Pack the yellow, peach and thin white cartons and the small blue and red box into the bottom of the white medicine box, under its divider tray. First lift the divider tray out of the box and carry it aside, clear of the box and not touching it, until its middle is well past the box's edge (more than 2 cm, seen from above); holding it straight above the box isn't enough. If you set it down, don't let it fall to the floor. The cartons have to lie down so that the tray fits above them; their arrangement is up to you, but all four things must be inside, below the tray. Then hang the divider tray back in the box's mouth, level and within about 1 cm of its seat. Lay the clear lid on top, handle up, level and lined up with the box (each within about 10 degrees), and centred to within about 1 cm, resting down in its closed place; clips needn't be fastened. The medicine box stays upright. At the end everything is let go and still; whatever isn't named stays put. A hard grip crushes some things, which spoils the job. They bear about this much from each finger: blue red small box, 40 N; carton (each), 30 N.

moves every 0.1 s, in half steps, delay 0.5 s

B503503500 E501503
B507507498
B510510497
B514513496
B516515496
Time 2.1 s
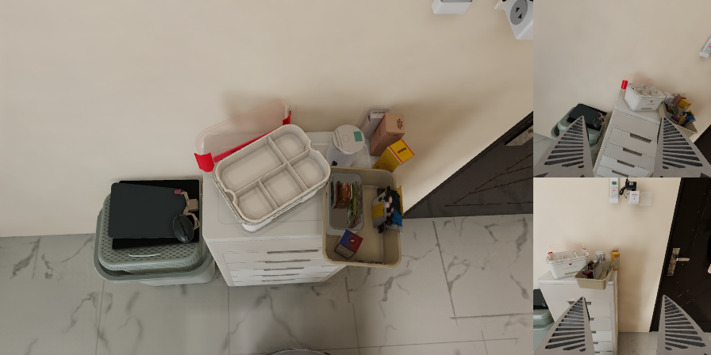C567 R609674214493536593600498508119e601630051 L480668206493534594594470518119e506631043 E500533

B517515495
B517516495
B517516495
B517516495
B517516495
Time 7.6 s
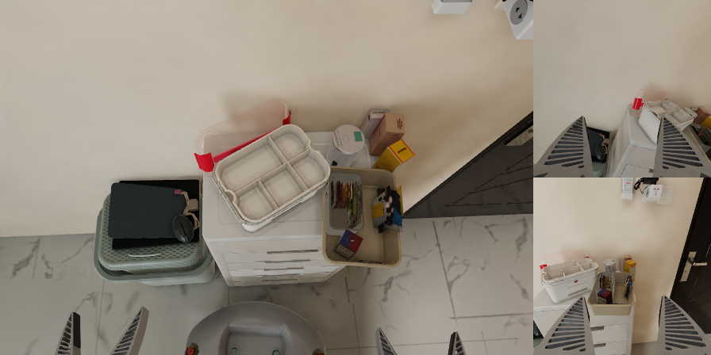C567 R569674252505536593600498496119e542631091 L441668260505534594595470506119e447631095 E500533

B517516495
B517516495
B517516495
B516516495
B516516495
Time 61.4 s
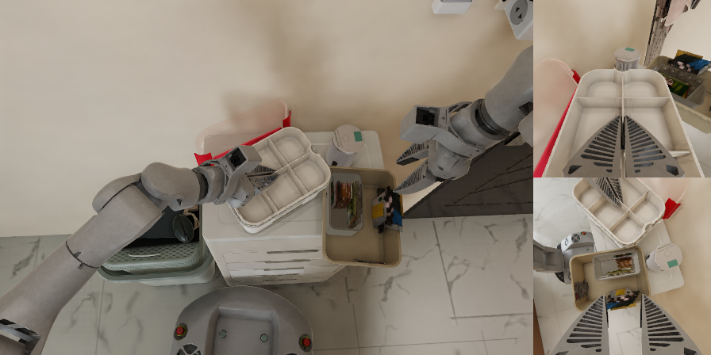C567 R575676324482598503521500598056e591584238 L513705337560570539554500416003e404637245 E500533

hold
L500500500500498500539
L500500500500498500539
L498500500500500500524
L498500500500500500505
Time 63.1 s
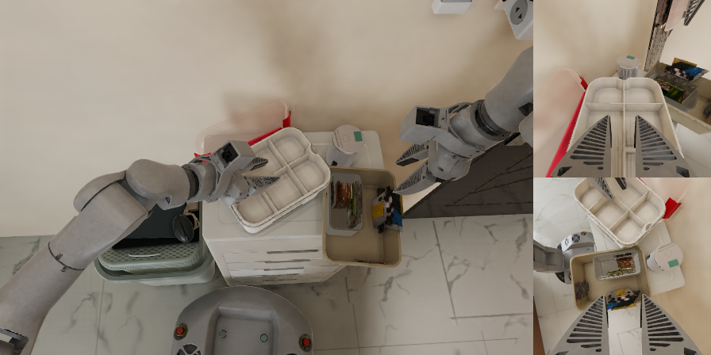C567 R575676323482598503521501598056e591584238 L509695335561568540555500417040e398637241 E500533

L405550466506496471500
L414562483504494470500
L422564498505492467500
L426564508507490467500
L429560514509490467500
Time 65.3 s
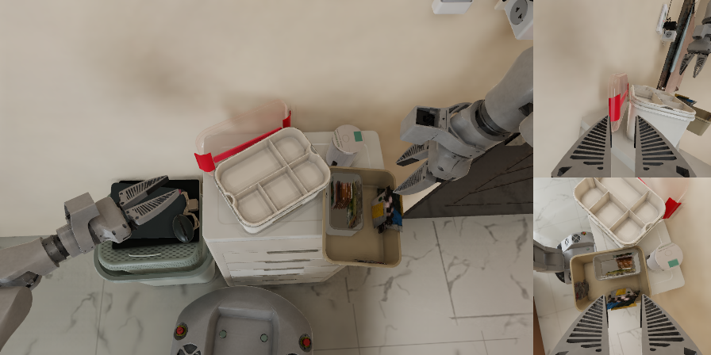C567 R575676323482598503521501598056e591584237 L454704329580515559560478424040e383652206 E500533

L537502537
L535502529
L532502523
L530502520
L517500513
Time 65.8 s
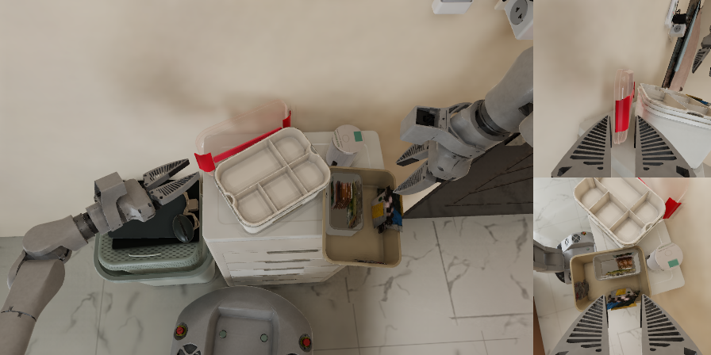C567 R575676323482598503521501598056e591584237 L464709343580515559561477424040e393652221 E500533

L506500505
L500502500
hold
hold
hold
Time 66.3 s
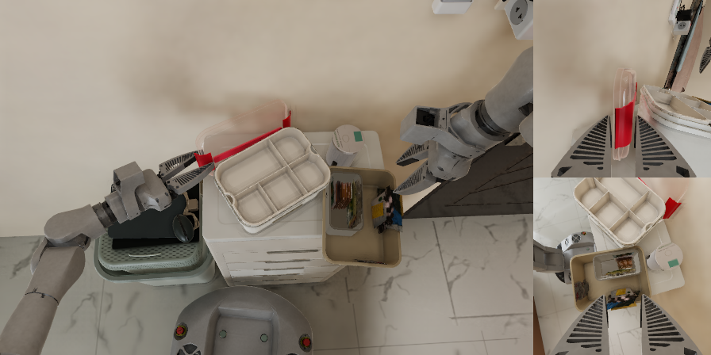C567 R575676323482598503521501598056e591584237 L472709350580514559560477424040e400651230 E500533

L500502498500500500460
L500500498500500500460
L500500500500500500473
L498500500500500500473
L498500502500500500473
L498500502
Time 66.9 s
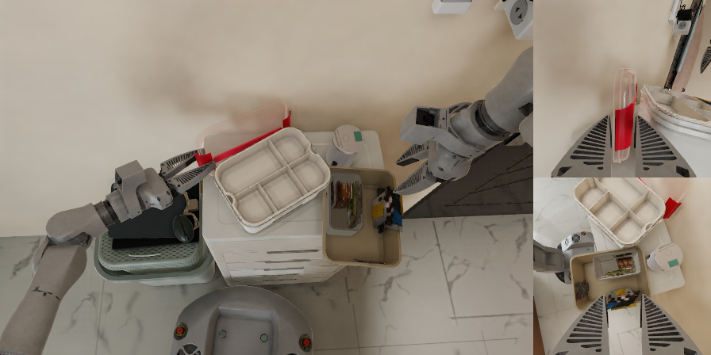C567 R575676323482598503521501598056e591584237 L472710350580514559560478424034e400651231 E500533

hold
hold
hold
L486484501511506507490
L474470500519512514490
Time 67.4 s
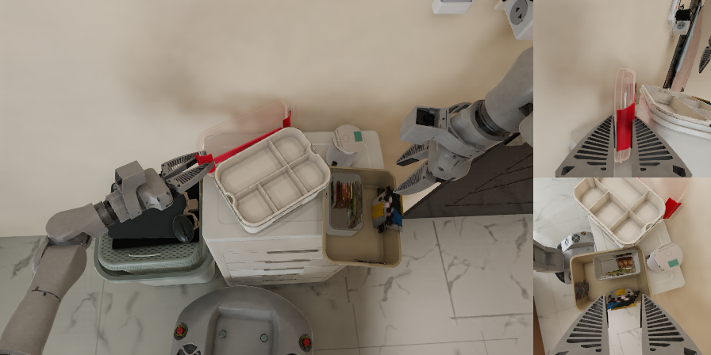C567 R575676323482598503521501598056e591584237 L472710350580514558560478423027e401650231 E500533

L464450501525514516490
L462440501527516516490
L464426501523516514490
L464412503519512512490
L474406498513508509490
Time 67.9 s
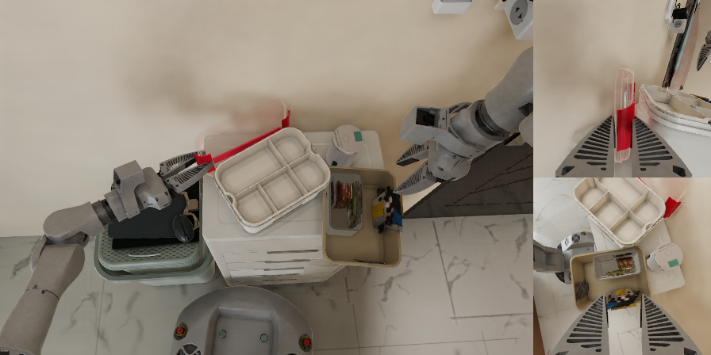C567 R575676323482598503521501598056e591584237 L471708349581514557559483421027e400649232 E500533

L481408494506504503490
L491400493
L497396492
L507422485485500493490
L516452477473498484490
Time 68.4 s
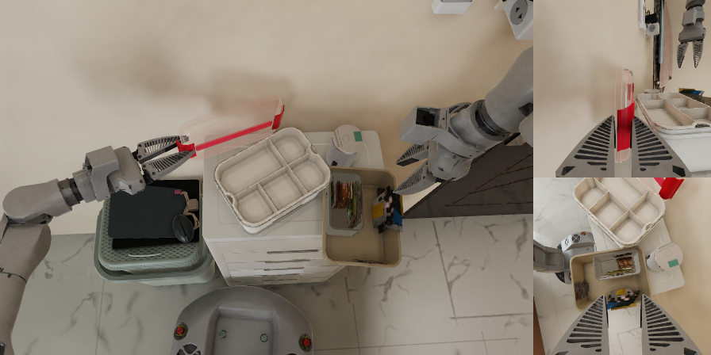C567 R575676323482598503521501598056e591584237 L463690350586514550549506413026e393642234 E500533

L527488466458496473490
L535508459449496466490
L540518455445496464490
L542514454445494464490
L544514454445496462490
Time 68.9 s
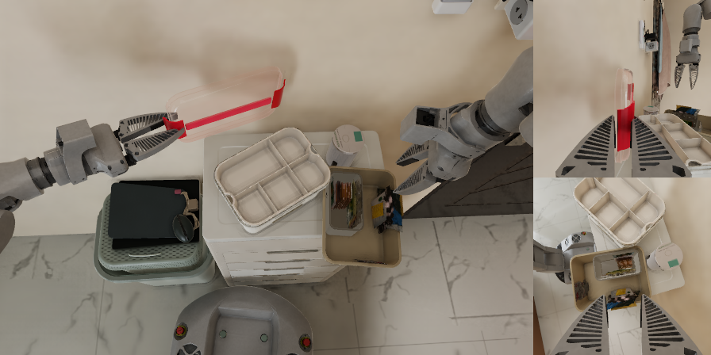C567 R575676323482598503521501598056e591584237 L462667349586513549549501413026e381640224 E500533

L544516452445496462490
L544518454445496462490
L548522450445496462490
L548534452445496462490
L550542450445496460490
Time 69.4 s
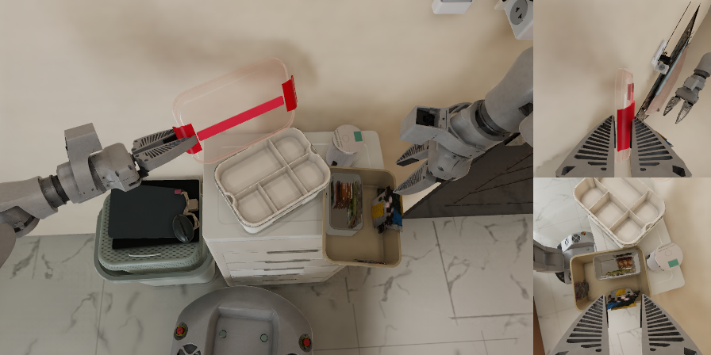C567 R575676323482598503521501598056e591584237 L470666341586509550547450428026e381645216 E500533

L550556450445494460490
L550566448445494460490
L541556457455496468490
L531540467468498475490
L517516483485498485490
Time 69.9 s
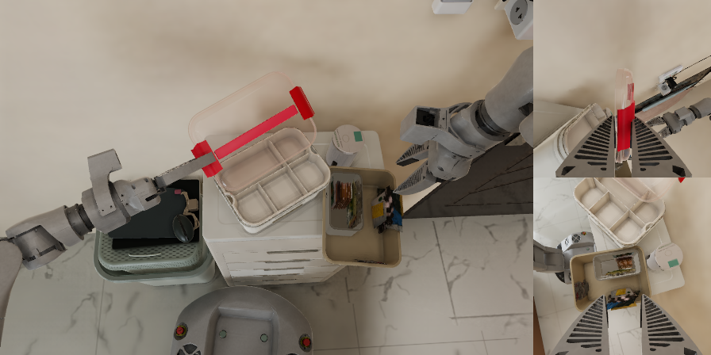C567 R575676323482598503521501598056e591584237 L479672332586506551527410466026e387655209 E500533

L507504493496500494490
L500494498e492496499
L500492500
L496492502
L498490502
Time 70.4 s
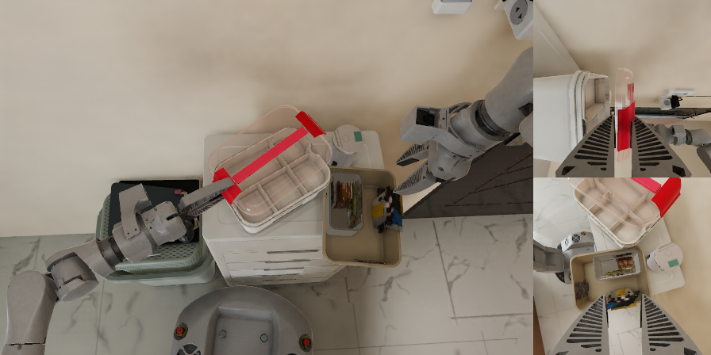C567 R575676323482598503521501598056e591584237 L488685323584504553502400503026e398664201 E500533

L500492500
L500494500
hold
hold
hold
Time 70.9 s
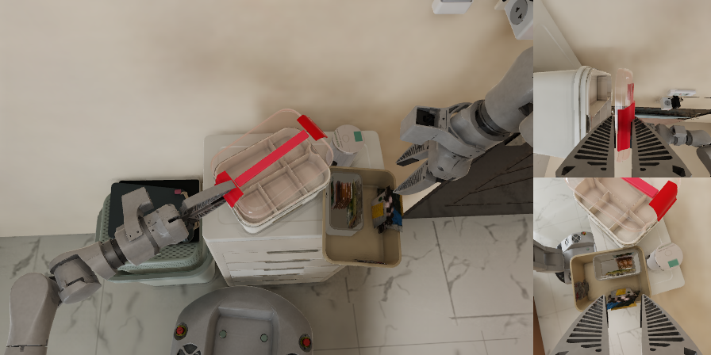C567 R575676323482598503521501598056e591584237 L489686323585504553502400504026e398664200 E500533

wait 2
L500510500493506511490
L500522502488514521490
L500522502492516521490
L498520504493512515490
L498520502497506508490e474474528
L498518502e475478516
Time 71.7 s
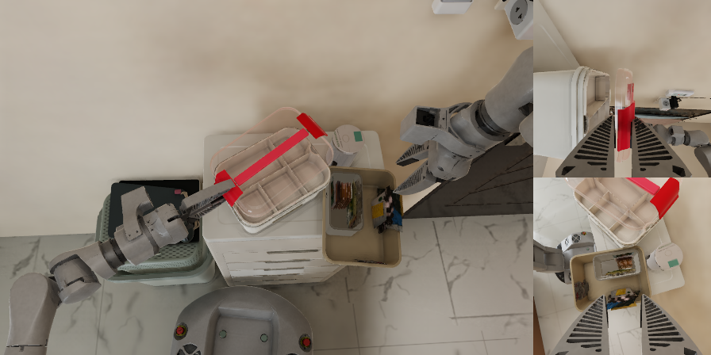C567 R575676323482598503521501598056e591584237 L489686323585504553502400506026e398664201 E500533

L487514507
L494506504
L498504502
hold
hold
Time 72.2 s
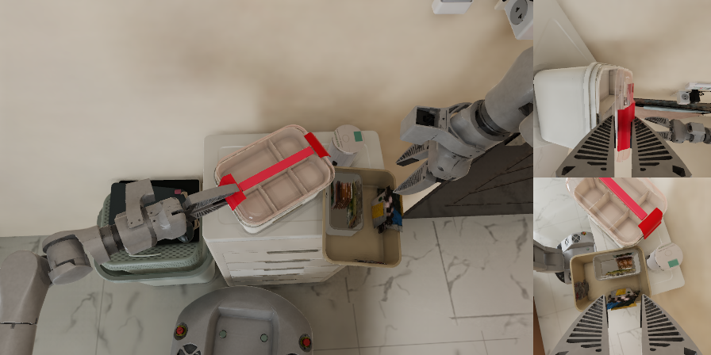C567 R575676323482598503521501598056e591584237 L490691323588517544514402511026e394659209 E500533

hold
hold
L500502500500500500514
L500502500500500500507
L500502500500500500506
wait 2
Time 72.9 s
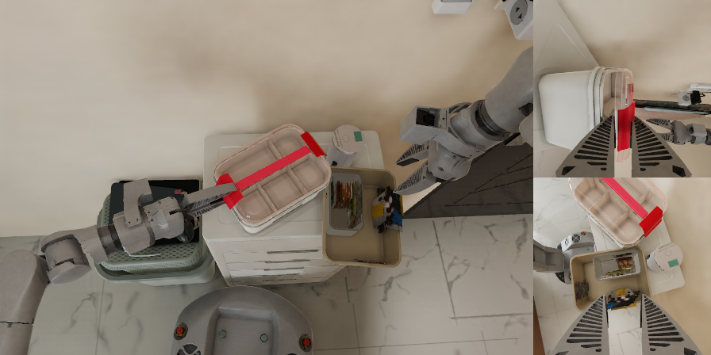C567 R575676323482598503521501598056e591584237 L489692323588518545514402511026e392658210 E500533

hold
L500500498497500506500
L498504498493500511500
L490500495495500508500
L481500490
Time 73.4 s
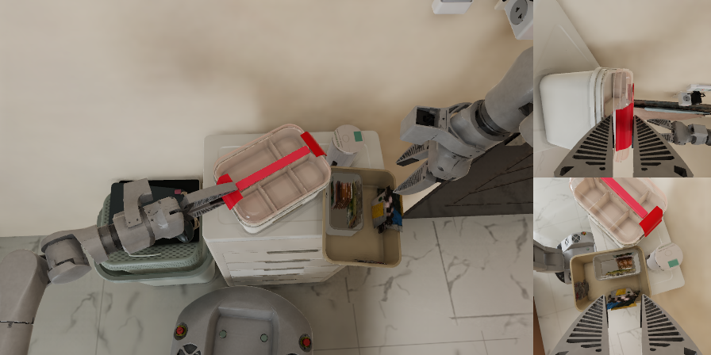C567 R575676323482598503521501598056e591584237 L488693323588518545514402511032e392658210 E500533

L477500486e473486488
L478500482e471484488
L464498479
L460494471
L448490456
L439486445
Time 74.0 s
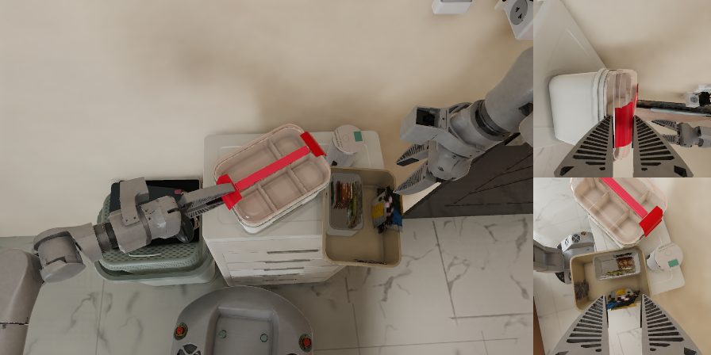C567 R575676323482598503521501598056e591584237 L487693322587524544520403514032e391657208 E500533

L448492448e455470460
L462498457e459468469
L478502478
L491500493
L498496500
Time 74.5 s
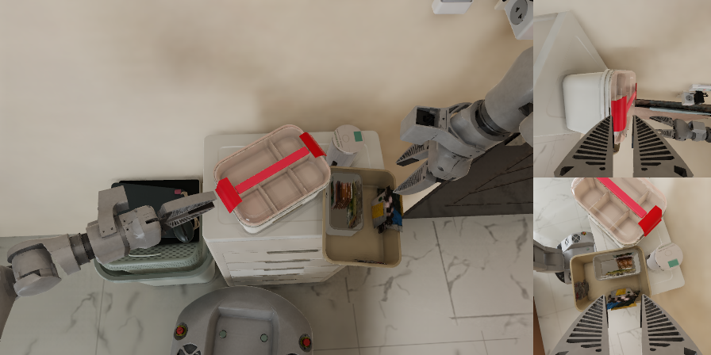C567 R575676323482598503521501598056e591584237 L476690316586524545520403514032e384654202 E500533

L498496500
hold
hold
hold
hold
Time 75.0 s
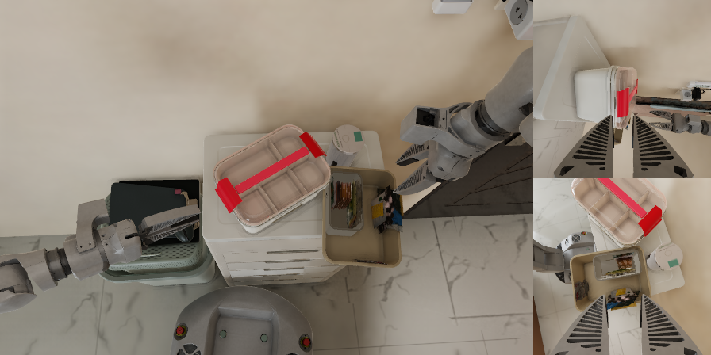C567 R575676323482598503521501598056e591584237 L470690309587525543520403514032e377650197 E500533

hold
hold
hold
hold
hold
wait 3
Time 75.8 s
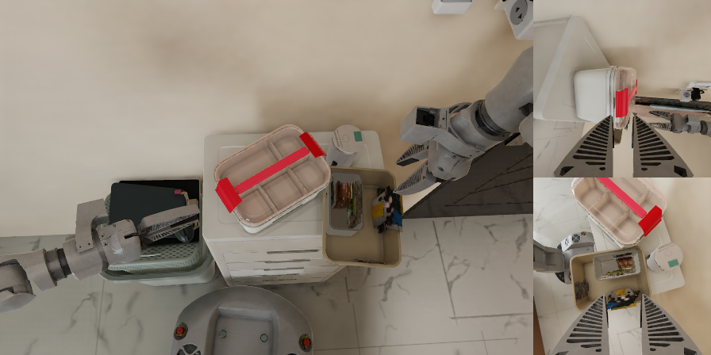C567 R575676323482598503521501598056e591584237 L470690309587524544520403514032e377650196 E500533

hold
hold
hold
hold
hold
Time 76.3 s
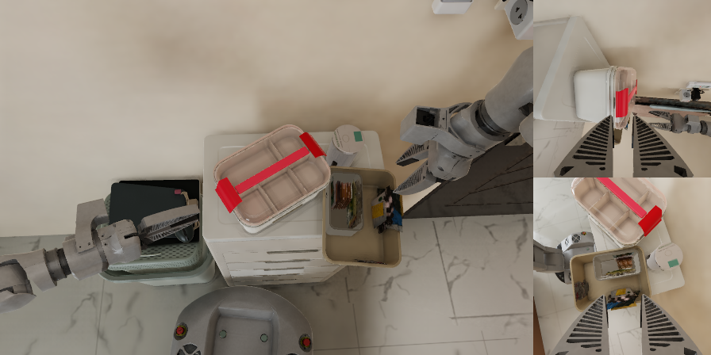C567 R575676323482598503521501598056e591584237 L470690309587524544520403514032e377650196 E500533

done
